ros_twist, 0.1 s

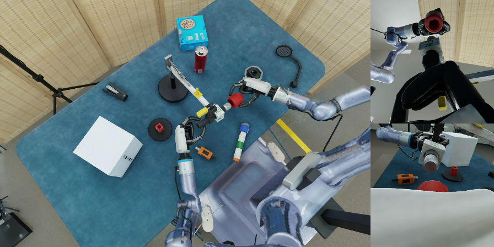R 370 -127 125, 10 97 -22, 99 -7 13, 53, tips -27 87 122, -43 128 141, -31 76 72, -48 78 65, -63 79 55. L 379 59 161, -12 -94 33, 99 -9 9, 27, tips 10 94 114, 31 116 139, 28 79 84, 44 75 72, 59 76 62. Camera 242 261 920, 22 -19 -96, -65 -76 0

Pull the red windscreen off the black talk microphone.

right_twist: {linear: {x: 0.019, y: 0.087, z: -0.186}, angular: {x: -0.13, y: -0.31, z: 0.25}}
right_gripper: {position: 0.003}
right_thumb: {thumb_x: 0.000, thumb_y: 0.000, thumb_z: 0.000}
right_index: {index_x: 0.000, index_y: 0.000, index_z: 0.000}
right_middle: {middle_x: 0.000, middle_y: 0.000, middle_z: 0.000}
right_ring: {ring_x: 0.000, ring_y: 0.000, ring_z: 0.000}
right_little: {little_x: 0.000, little_y: 0.000, little_z: 0.000}
left_twist: {linear: {x: 0.000, y: 0.000, z: 0.000}, angular: {x: 0.00, y: 0.00, z: 0.00}}
left_gripper: {position: 0.000}
left_thumb: {thumb_x: 0.000, thumb_y: 0.000, thumb_z: 0.000}
left_index: {index_x: 0.000, index_y: 0.000, index_z: 0.000}
left_middle: {middle_x: 0.000, middle_y: 0.000, middle_z: 0.000}
left_ring: {ring_x: 0.000, ring_y: 0.000, ring_z: 0.000}
left_little: {little_x: 0.000, little_y: 0.000, little_z: 0.000}
